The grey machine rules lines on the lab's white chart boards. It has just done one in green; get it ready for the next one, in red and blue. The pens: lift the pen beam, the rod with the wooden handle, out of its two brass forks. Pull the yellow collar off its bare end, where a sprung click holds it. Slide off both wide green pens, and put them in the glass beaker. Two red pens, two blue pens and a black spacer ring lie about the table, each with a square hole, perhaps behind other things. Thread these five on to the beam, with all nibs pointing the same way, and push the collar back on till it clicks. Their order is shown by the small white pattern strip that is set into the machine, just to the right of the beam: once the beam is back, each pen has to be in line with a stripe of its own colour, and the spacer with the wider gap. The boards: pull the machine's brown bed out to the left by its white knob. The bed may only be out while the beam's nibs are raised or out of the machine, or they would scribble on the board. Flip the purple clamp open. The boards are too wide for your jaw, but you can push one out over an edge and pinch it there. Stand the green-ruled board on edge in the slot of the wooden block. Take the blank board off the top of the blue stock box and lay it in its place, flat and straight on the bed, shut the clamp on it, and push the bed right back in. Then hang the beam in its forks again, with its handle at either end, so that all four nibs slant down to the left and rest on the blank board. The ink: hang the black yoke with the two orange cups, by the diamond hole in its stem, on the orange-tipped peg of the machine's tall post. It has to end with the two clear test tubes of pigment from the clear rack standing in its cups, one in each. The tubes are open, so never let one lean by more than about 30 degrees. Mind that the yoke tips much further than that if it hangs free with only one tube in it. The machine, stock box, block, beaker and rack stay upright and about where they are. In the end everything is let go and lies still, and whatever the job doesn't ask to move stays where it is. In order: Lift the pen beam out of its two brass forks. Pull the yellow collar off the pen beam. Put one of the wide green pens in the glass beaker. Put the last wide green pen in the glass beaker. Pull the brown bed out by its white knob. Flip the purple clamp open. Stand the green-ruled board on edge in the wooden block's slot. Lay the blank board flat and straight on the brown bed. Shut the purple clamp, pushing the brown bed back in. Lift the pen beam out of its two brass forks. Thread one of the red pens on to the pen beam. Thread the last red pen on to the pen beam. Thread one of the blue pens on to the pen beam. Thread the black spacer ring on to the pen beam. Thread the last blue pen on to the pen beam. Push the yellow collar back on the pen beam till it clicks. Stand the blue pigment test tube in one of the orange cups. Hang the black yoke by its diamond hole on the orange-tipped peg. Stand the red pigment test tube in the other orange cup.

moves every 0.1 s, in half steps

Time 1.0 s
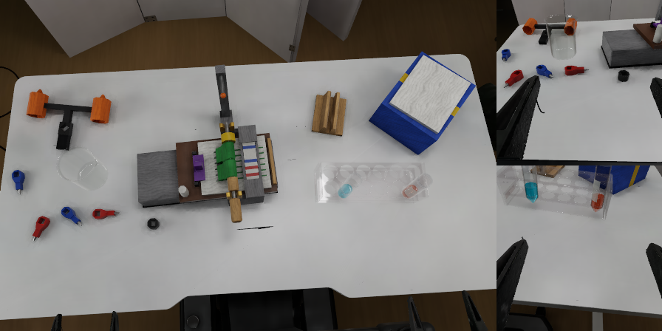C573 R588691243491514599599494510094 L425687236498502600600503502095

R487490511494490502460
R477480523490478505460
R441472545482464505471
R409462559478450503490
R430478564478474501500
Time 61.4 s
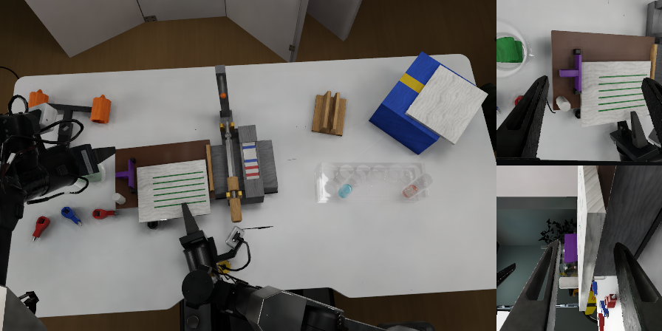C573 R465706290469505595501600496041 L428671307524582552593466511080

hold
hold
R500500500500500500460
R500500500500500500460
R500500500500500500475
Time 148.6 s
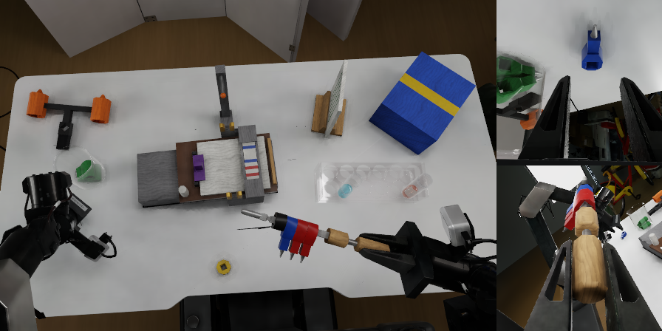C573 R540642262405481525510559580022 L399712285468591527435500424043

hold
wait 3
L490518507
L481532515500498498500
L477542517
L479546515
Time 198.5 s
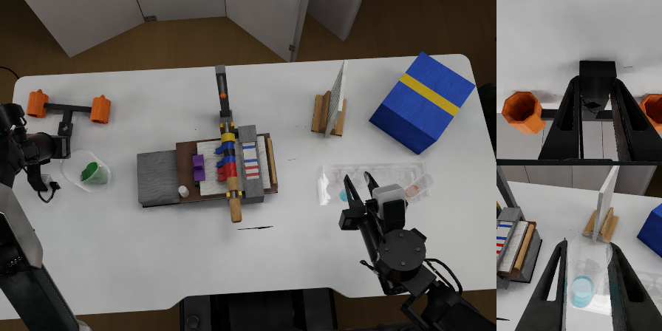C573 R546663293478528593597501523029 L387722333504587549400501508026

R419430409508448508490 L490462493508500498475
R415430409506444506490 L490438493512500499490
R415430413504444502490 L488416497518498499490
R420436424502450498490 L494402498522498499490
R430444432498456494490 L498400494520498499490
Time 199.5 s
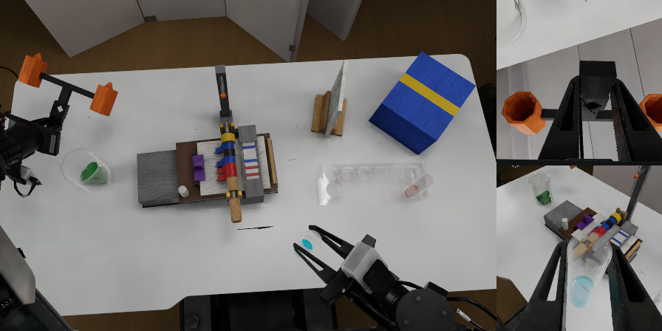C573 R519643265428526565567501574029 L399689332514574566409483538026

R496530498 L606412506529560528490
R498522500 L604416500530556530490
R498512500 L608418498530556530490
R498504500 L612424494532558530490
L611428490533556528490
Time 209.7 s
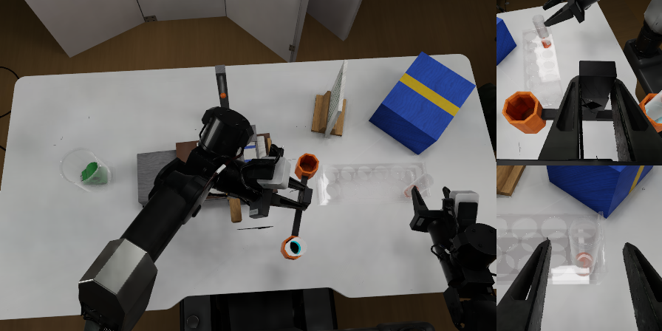C573 R593693295502541591600500498056 L525661283591535480479500402026

R498528534
R500520530
R500516530
R499510518
R498506506
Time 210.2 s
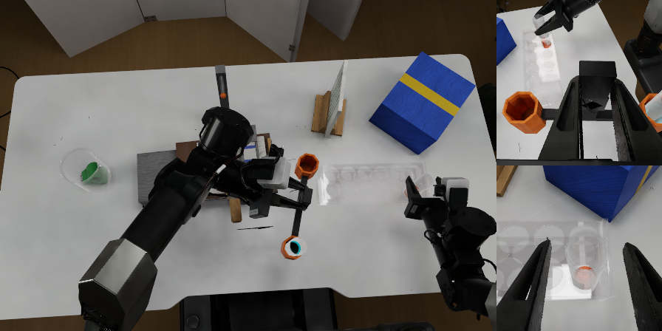C573 R593698302502544590600500498056 L525661283591535480479500402026

hold
hold
hold
R500498500502500500460
R500500500502500500460
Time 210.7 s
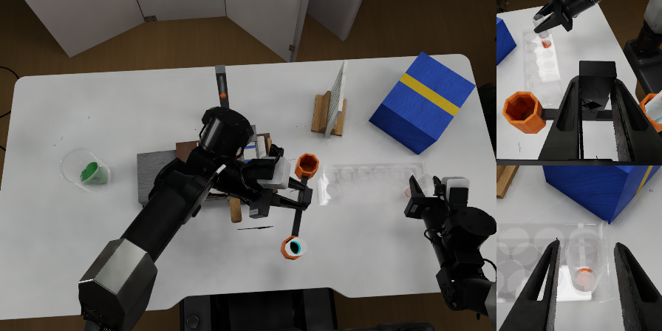C573 R593698303502542591600500498035 L525661283591535480479500402026

R500502500500500500469
R500502498500500500483
R500500498500500500483
R500502498500500500483
hold
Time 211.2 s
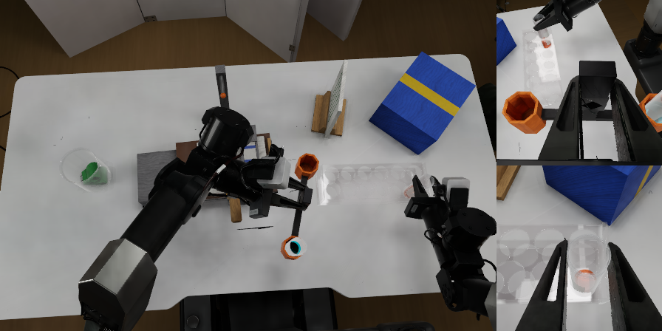C573 R593697303502542591600500498029 L525661283591535480479500402026

hold
hold
hold
R500486500
R498470498
R498454498
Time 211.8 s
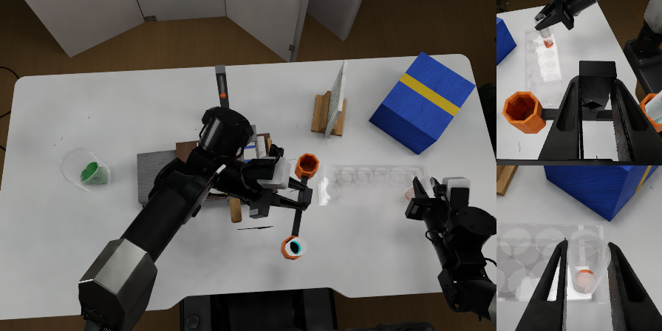C573 R593696301501545589600500499029 L525661283591535480479500402026

R498438504
R500424506506500500490
R500422504
R500418504
R500416504
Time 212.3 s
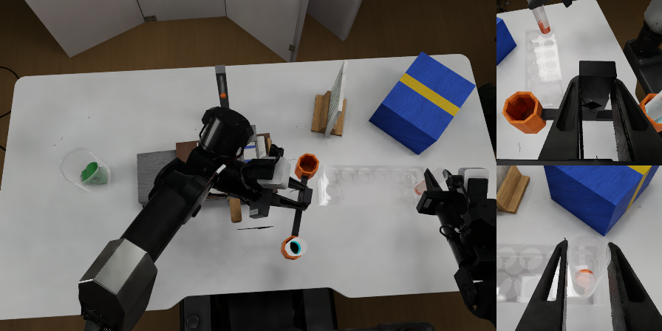C573 R593683302502545589600500498029 L525661283591535480479500402026

R486416505506492500490
R472416506504486500490
R441426511502470500490
R415434513502456502490
R389432516498444502490
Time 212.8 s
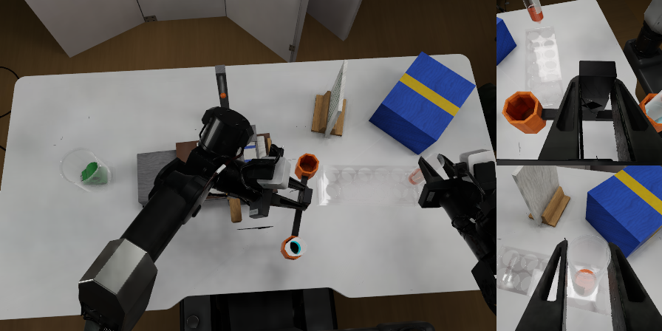C573 R579664303479545587597501523029 L525661283591535480479500402026

R373430519496438500490
R363426519498434502490
R361428512498434502490
R364432505502436502490
R364432499506438504490
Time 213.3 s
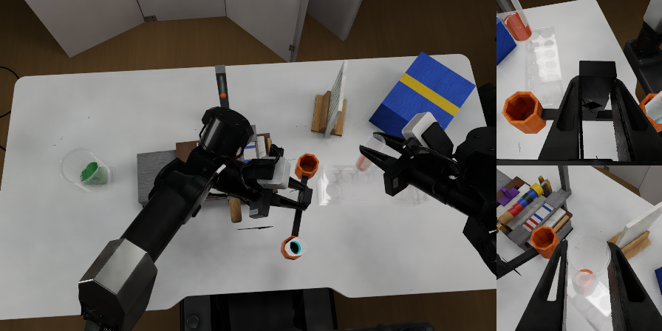C573 R546648305435546560569503573029 L525661283591535480479500402026

R384448496508450504490
R404462499510460503490
R432482500508472502490
R448492501508480502490
R470510498506488502490
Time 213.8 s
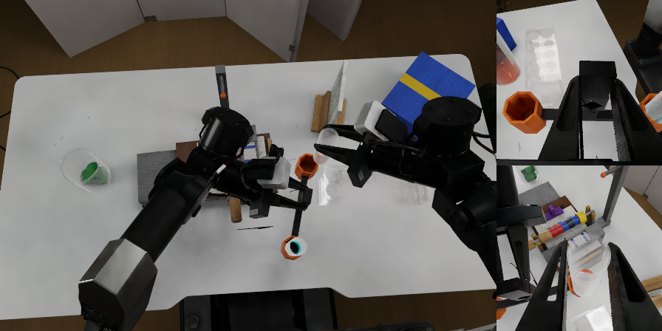C573 R527643305420542543546499589029 L525661283591535480479500402026

R484522497504494502490
R496522498
R498504496
R498490498
R498490498
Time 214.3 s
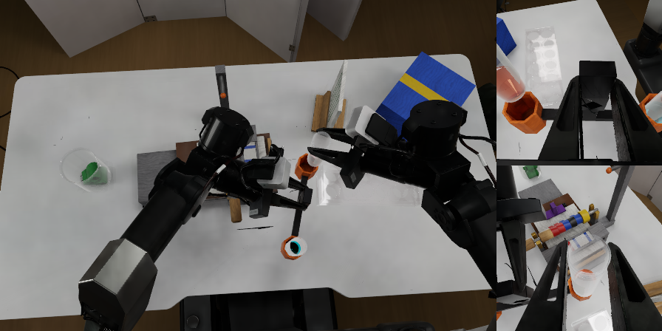C573 R526647305419542541545499589029 L525661283591535480479500402026

R498492498
R498494498
R498494498
hold
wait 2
R502510498
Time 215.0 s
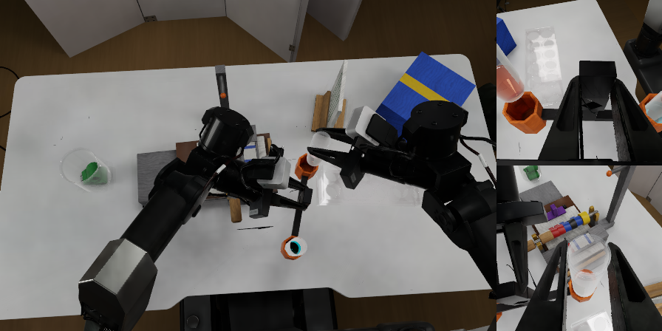C573 R526646305419541541545498589029 L525661283591535480479500402026

R504522496504502500490
R504534496
R502538498
R500544502
R500548502
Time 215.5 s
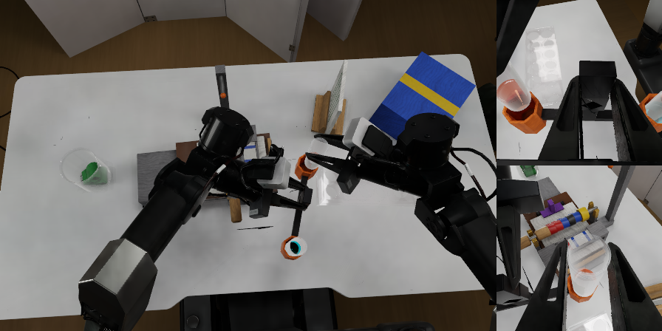C573 R526653304418539542545496589029 L525661283591535480479500402026

R502550500
R504552502
R504552502494502496490 L500496500
R504552504492502496490 L500492498
R504532504 L500494500
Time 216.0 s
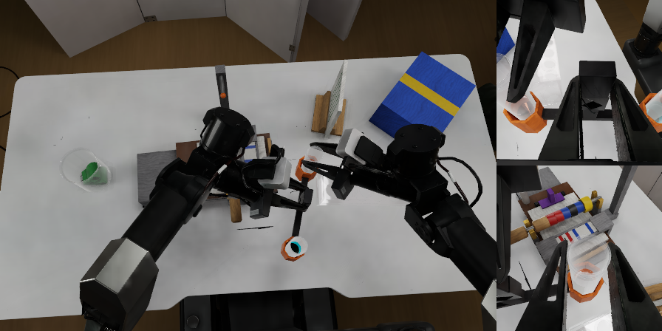C573 R525661304418540542544497590029 L525661283591535480479499402026

R504516504
R504506504
R504506504
R504506502
R504506502
R502504502
R502504502
R502504502
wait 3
R502502502500502500529
R502502500500502500529
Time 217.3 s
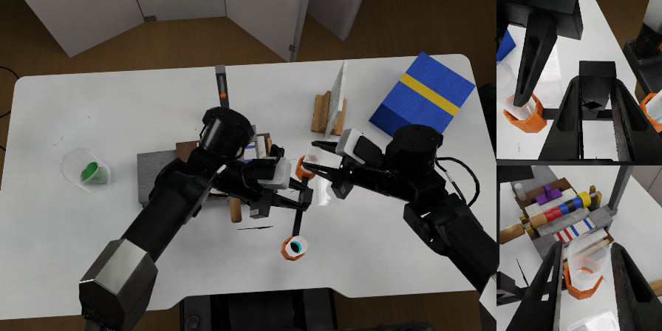C573 R526663304419541543545497589045 L525661283591535480479500402026

R498500498500500500520
R496496498
R496496498
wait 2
R521488489
R541476478
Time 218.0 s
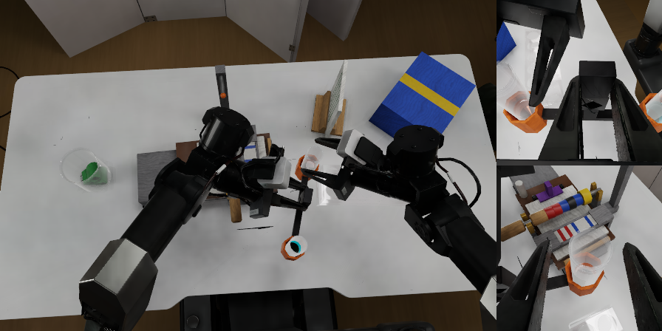C573 R528663303419542542545498589056 L525661283591535480479500402026

R555456481506500502500
R555444485512502505500
R540430506522504505500 L485492519500486502490
R523416523532504508500 L472482541500472506490
R512424529530504508500 L449462559501456510490
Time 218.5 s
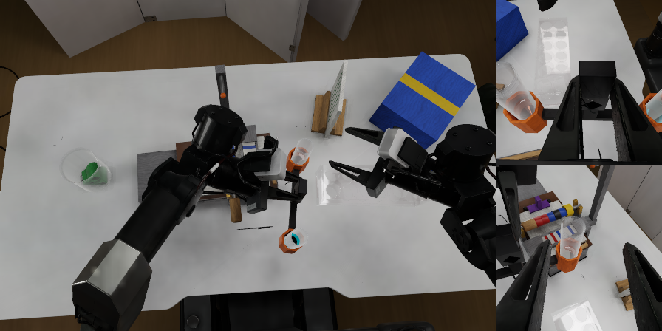C573 R537648304419531549547486587056 L522660288592539492493497400026

R509442525524504503500 L438446567504448508490
R505470514514502501500 L430436564504444506490
R504488506 L429436560502440504490
R504498502 L437442551502436502490
L448444539502436500490
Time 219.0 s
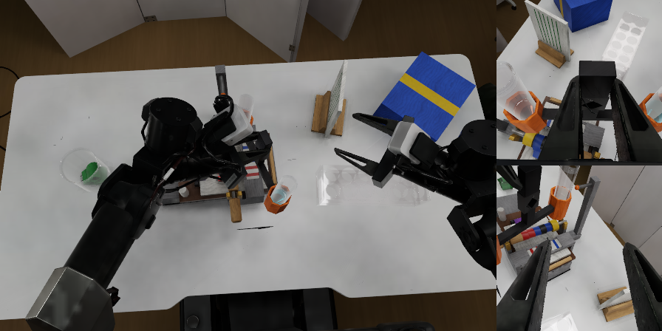C573 R538642306419525553548478585056 L505648305580545540546497411026

L465458526502436498490
L481474521504436498490
L485494519504436500490
L483504527504436498490
L474514537506436496490
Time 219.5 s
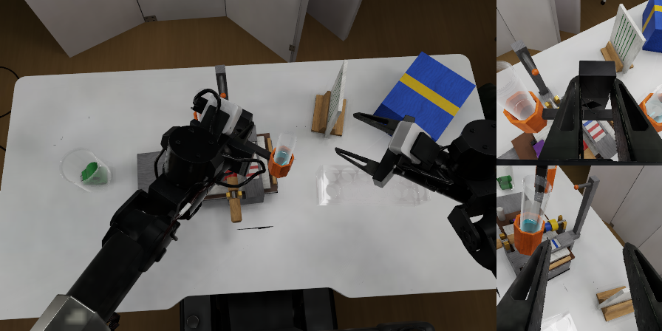C573 R538642306419525553548478585056 L497645314542542580589497455026

L468522542506436496490
L470544544506438500490
L474560545506438502490
L486560543506452504490
L494552544506466506490
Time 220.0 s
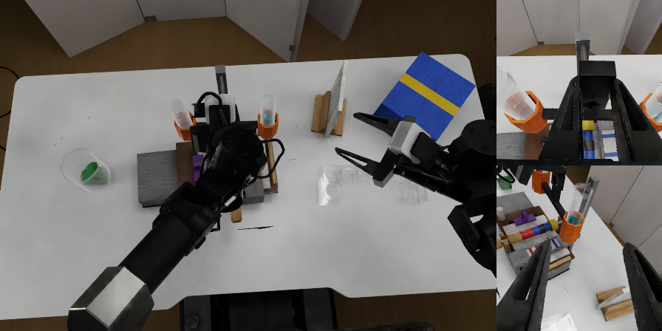C573 R538642306419525553548478585056 L489656325495537593600500505026

L494532546504482502490
L492512546502494500490
L488498529
L489496511
L496496502
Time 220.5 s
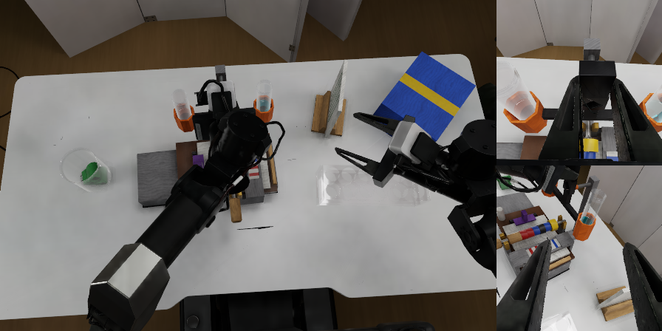C573 R538642306419525553548478585056 L488660332490536593599500511026

L498496500
hold
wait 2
L500502500
L500506502500500498490
L500508502
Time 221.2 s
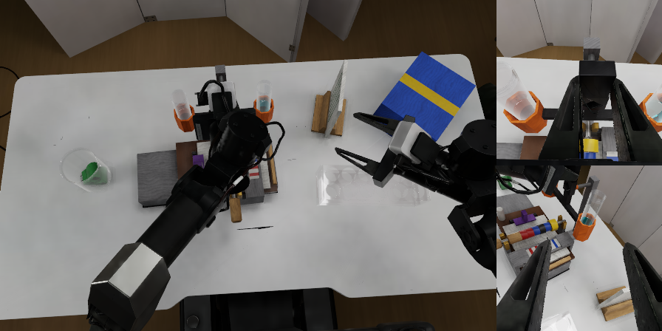C573 R538642306419525553548478585056 L488660333490536593599500511026

L500510502500500496490
L500506502
hold
L495498510
L495500518500500500490
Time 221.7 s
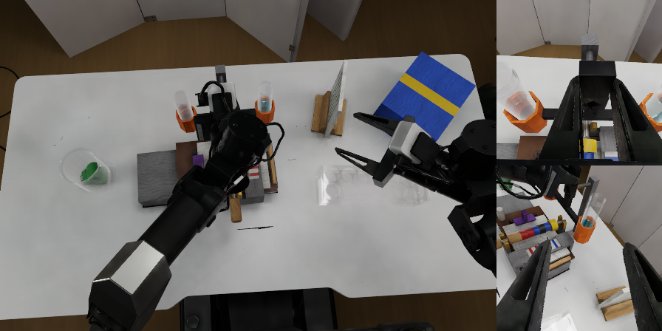C573 R538642306419525553548478585056 L488662333491536593599498510026

L495502524
L495504524
L497504524
L497502524
L497502526
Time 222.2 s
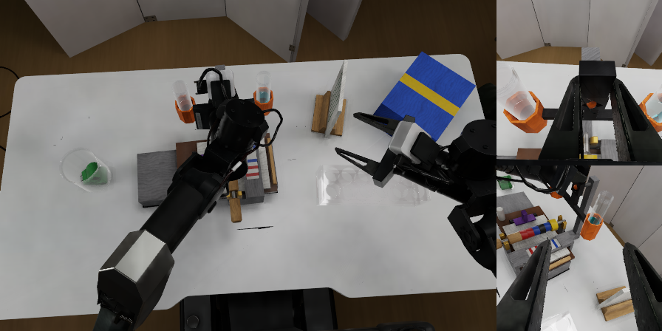C573 R538642306419525553548478585056 L488662339491537593599499510026

L495502526
L495506520
L497510514
L500508508
L500504504
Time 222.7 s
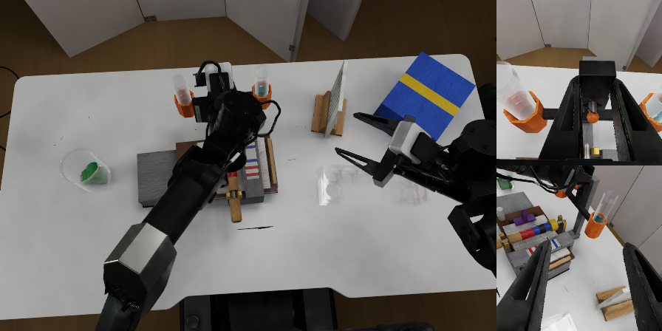C573 R538642306419525553548478585056 L487663342491536593599499511026

hold
L500504502
L500504502
L500504502
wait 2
L500502500500500500528
L500500500500500500528
L500502500500500500522
L500504500500500502505
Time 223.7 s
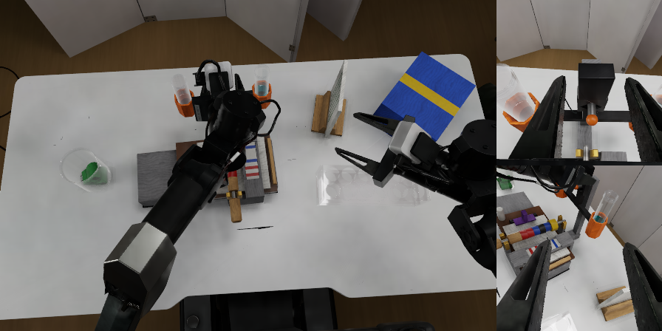C573 R538642306419525553548478585056 L487662342491536593599498510051

L500504500
hold
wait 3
L503488482
L506476464
L509462444
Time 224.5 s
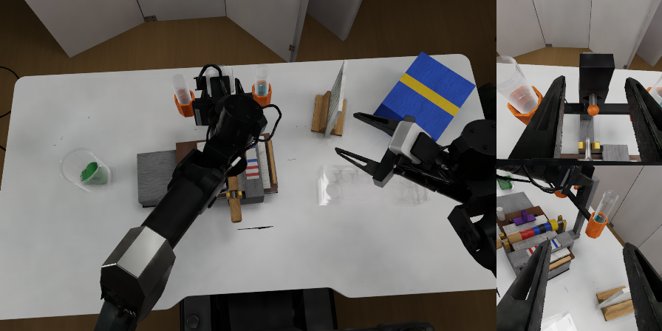C573 R538642306419525553548478585056 L487661339490536593599499511052

L510456430
L507462440
L506470454
L503486476
L501498490
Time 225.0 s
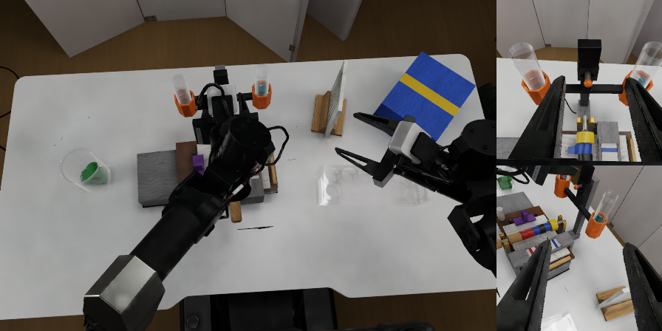C573 R538642306419525553548478585056 L489655328491536593599499510052

hold
hold
L500496498
L500496498
hold
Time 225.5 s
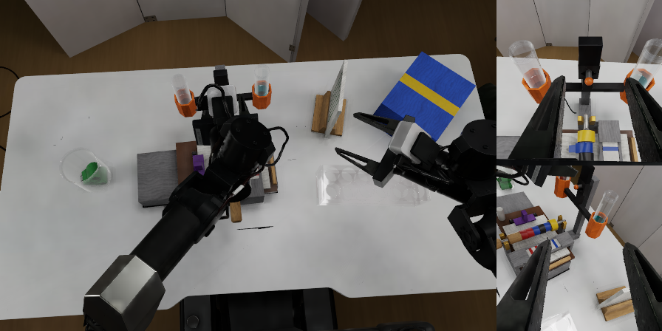C573 R538642306419525553548478585056 L489655328491536593599499510052

hold
hold
hold
hold
hold
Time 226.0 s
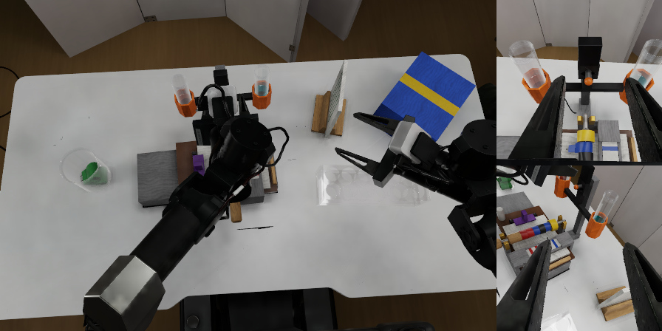C573 R538642306419525553548478585056 L489655328491536593599499510052

hold
hold
hold
hold
hold
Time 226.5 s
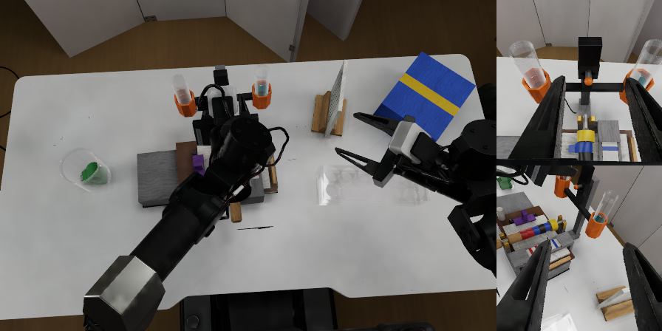C573 R538642306419525553548478585056 L489655328491536593599499510052

done
